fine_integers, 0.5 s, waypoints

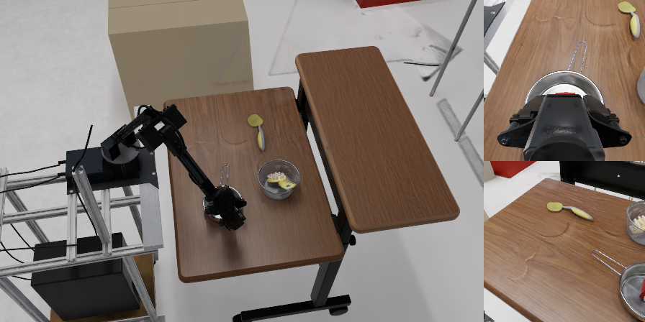R 241 -166 35, -5 73 -68, 100 7 0, 47. Camera 166 -815 1091, 11 59 -80, 98 -19 0
24140,-16619,3506,-16653,-17844,-7242,4692

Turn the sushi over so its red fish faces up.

24324,-16602,5133,-17496,-18947,-6217,5120
